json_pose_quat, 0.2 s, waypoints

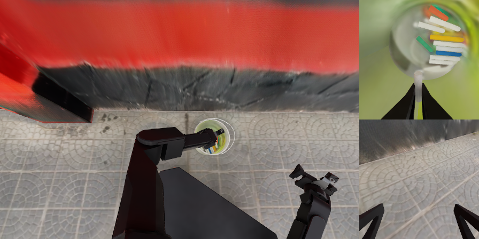R 614 -281 256, 84 -10 -53, -2 -99 15, 99. L 511 199 98, 6 2 -100, -52 -85 -5, 9. Base. Camera 301 254 950, 27 15 -95, 55 -84 2
{"right": {"position": [0.614, -0.281, 0.256], "rotation": [0.072, 0.875, 0.026, 0.479], "gripper": 0.099}, "left": {"position": [0.511, 0.199, 0.098], "rotation": [0.018, -0.962, 0.272, -0.026], "gripper": 0.009}, "base": [0.000, 0.000, 0.000]}

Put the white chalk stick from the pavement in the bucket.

{"right": {"rotation": [0.072, 0.875, 0.026, 0.478]}, "left": {"position": [0.506, 0.201, 0.074], "rotation": [0.015, -0.962, 0.272, 0.000], "gripper": 0.000}}
